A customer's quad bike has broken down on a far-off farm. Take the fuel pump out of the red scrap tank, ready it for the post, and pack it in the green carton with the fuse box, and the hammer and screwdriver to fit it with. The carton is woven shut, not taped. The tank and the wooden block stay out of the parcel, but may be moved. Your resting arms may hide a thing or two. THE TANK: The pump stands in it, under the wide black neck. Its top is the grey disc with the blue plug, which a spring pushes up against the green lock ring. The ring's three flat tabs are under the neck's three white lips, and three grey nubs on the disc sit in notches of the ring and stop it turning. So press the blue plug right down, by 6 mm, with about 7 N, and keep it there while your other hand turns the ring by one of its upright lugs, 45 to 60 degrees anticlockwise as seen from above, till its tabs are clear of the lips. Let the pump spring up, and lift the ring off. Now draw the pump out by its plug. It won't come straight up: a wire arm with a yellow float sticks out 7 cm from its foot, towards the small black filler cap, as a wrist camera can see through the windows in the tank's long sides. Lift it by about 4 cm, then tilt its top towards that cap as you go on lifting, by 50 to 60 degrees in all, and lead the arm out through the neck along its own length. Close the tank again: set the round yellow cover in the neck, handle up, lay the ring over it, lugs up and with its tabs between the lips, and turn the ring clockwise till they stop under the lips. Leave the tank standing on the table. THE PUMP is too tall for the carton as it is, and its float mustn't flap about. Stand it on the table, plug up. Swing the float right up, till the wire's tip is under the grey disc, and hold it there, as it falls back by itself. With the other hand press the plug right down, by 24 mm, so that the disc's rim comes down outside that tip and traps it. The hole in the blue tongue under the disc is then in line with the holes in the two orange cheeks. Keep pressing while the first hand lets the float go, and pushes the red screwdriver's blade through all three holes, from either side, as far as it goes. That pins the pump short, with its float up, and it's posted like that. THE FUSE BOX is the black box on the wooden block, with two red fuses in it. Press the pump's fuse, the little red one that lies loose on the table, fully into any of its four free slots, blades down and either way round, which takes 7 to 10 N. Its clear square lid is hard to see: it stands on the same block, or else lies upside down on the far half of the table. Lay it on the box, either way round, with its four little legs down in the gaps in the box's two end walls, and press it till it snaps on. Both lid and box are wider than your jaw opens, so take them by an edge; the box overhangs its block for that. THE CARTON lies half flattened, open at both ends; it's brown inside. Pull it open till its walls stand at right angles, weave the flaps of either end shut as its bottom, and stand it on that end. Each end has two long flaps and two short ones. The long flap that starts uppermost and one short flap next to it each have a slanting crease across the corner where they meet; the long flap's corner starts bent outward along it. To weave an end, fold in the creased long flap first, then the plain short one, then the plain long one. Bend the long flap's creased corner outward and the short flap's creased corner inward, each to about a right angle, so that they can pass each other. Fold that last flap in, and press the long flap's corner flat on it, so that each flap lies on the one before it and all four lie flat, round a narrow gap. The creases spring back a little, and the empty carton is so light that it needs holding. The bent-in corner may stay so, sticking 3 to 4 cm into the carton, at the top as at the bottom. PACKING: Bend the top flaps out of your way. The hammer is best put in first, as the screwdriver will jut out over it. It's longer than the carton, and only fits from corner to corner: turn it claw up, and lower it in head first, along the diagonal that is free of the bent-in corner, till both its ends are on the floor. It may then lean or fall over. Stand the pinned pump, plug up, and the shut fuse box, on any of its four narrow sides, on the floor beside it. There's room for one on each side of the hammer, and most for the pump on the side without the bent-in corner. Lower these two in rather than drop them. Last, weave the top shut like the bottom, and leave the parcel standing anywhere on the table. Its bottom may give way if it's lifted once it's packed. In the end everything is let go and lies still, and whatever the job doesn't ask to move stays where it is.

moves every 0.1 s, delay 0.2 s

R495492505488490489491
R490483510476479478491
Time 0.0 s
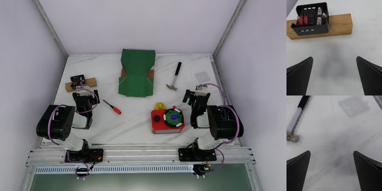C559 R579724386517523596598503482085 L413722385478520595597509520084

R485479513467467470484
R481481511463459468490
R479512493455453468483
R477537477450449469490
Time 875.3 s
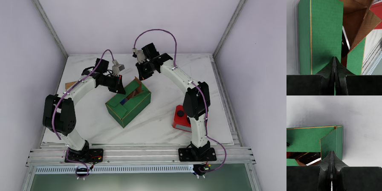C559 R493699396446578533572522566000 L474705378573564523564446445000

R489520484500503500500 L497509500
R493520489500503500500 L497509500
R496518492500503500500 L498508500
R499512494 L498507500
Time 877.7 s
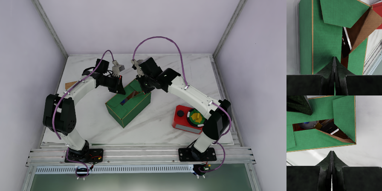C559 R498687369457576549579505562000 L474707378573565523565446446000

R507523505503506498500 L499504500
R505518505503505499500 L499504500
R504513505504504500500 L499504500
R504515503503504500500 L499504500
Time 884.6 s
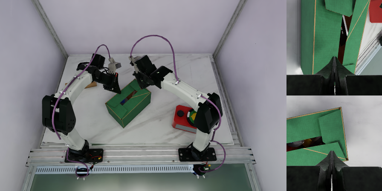C559 R495692382463575556583500556000 L468700376569570518568446451000

R499502502 L503471502509501495500
R499502502 L503471502509501495500
R499502502 L503471503508501495500
R499502502 L503473503508501495500
R499502502 L503480503506501496500
R500502501 L502490501502501496500
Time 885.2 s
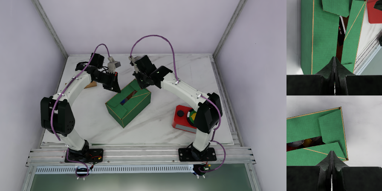C559 R495692382463575555583499556000 L468697376570569521567447449000

L502493501501502497500
L502493500501502497500
L502493500501502497500
L503493500501501497500
L503493500501501497500
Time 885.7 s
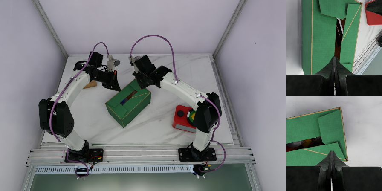C559 R495693383464575555583499556000 L468694376570568522567448447000

L503493500501501497500
L503493500501501497500
L503493500501501497500
L502494500501501497500
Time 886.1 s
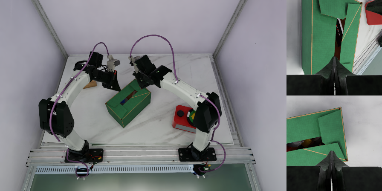C559 R495693383464575555583499556000 L468694376570568522567448447000

L502494501501501497500
L501495501
L501495502
L501496502
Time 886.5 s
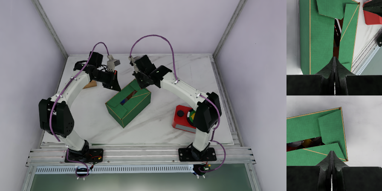C559 R495693383463575555583499556000 L469694376572567521566446447000

L500496502
L500497502
L500497501
L500498501
R500511500 L500497502
R501523500 L500497501
R501533501 L500498501
R503540500 L500498501
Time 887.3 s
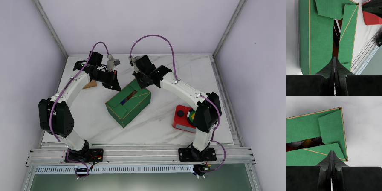C559 R495693383463575555583499556000 L469693376572566521565446447000

R502530500 L500498502
R499523502 L500498501
R498519502502500502500 L500498501
R498517501 L500498501
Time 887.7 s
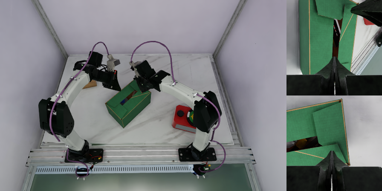C559 R496702383465577554583499556000 L469693376572566521565446447000

R499518500 L500498501
R500517499 L500498501
R501519499 L500498501
R502521497 L500498502
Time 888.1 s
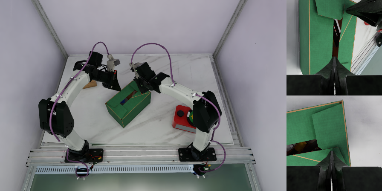C559 R496705383464575555583499556000 L469693376572566521565446447000

R502523497 L500498501
R502524496 L500498501
R503523496 L500499501
R504522495
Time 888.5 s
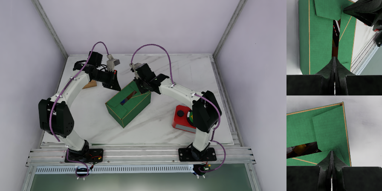C559 R495706384462574556583500556000 L469693376572566521565446447000

R505521494497499497500
R505522493497499497500
R506522493496499497500
R506521493496500497500
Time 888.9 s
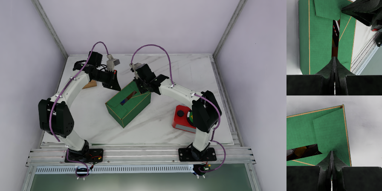C559 R494706385461572557583500556000 L469693376572566521565446447000

R506522492496500497500
R506522492496500496500
R506522492496500496500
R506522492496500496500
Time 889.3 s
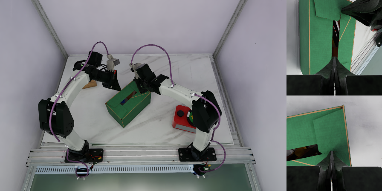C559 R494706385461572557583500556000 L469693376572565522565446446000

R506522492496500496500
R506522492496500496500
R507521492496500496500
R507520491496500496500
R508521490495500495500
R509521490495500495500
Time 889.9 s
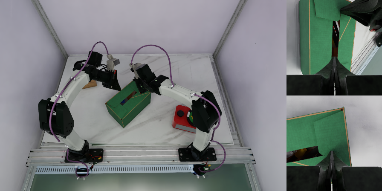C559 R494706386460571558583501556000 L469693376572565522565446446000

R509520489494500495500
R509520489494500495500
R510507488494500494500
R509494487494500494500
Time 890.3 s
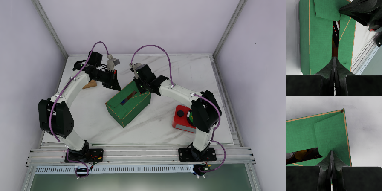C559 R493707386459570559583501556000 L469693376572565522565446446000

R509482487494500494500
R508469488494500494500
R505459492496500497500
R502450496
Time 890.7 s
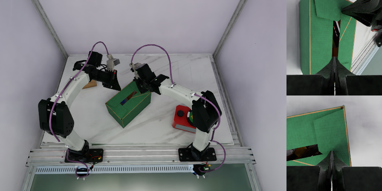C559 R495706384462574556583500556000 L469693376572565522565446446000

R501462496
R501477495
R502489495
R501492497
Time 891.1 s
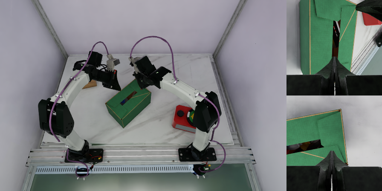C559 R495695384463575555583500556000 L469693376572565522565446446000

R498489499
R497488500
R496487501502500502500
R497487501503500502500
